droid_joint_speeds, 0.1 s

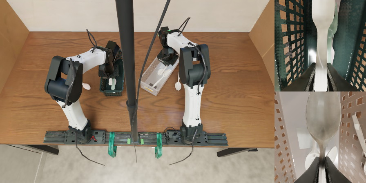R joints 15 123 97 -60 8 48, 420 -181 62, 11 -13 -99, -59 -81 4, 10. L joints -21 101 68 -47 -6 -23, 331 149 64, 18 5 -98, 6 -100 -4, 18. Camera -182 -16 838, 48 1 -88, 1 -100 -1

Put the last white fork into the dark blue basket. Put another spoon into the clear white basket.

[-0.01, 0.03, -0.11, 0.14, -0.03, -0.01, 1.00, -0.01, 0.05, -0.07, 0.11, 0.00, -0.01, 1.00]
